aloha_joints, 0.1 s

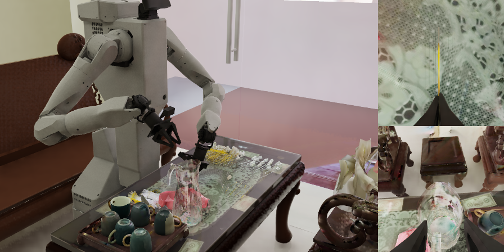R joints 17 -42 -10 130 -67 -48 -34, 510 -360 322, 84 -1 -55, -3 -100 -3, 41. L joints 36 30 -76 -95 -16 28 64, 385 -59 20, -18 -34 -92, -89 46 1, 1. Camera 1363 -1508 912, -53 77 -34, 82 57 0
[0.623, 0.524, -1.322, -1.662, -0.272, 0.485, 1.118, 0.01, 0.303, -0.733, -0.182, 2.276, -1.161, -0.837, -0.593, 0.46]

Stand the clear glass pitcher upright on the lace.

[0.643, 0.543, -1.304, -1.716, -0.268, 0.522, 1.136, 0.00, 0.417, -0.778, -0.171, 2.319, -1.167, -0.752, -0.641, 0.56]
